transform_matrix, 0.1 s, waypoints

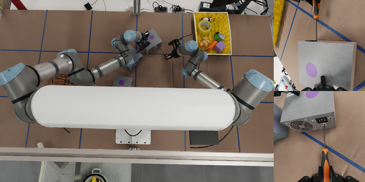R 547 -265 43, 10 40 -91, 52 -80 -29, 23. L 689 -91 100, 39 -42 -82, -45 69 -57, 0. Camera -147 -9 1627, 25 -1 -97, 1 -100 1
right matrix: 0.847 0.523 0.100 0.547 0.448 -0.801 0.397 -0.265 0.288 -0.291 -0.912 0.043; gripper: 0.023
left matrix: -0.803 -0.447 0.395 0.689 -0.590 0.688 -0.421 -0.091 -0.083 -0.571 -0.817 0.100; gripper: 0.000

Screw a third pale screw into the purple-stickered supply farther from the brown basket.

right matrix: 0.749 0.534 0.393 0.542 0.601 -0.797 -0.063 -0.264 0.280 0.283 -0.917 0.046; gripper: 0.000
left matrix: -0.805 -0.447 0.389 0.686 -0.586 0.697 -0.412 -0.087 -0.087 -0.560 -0.824 0.093
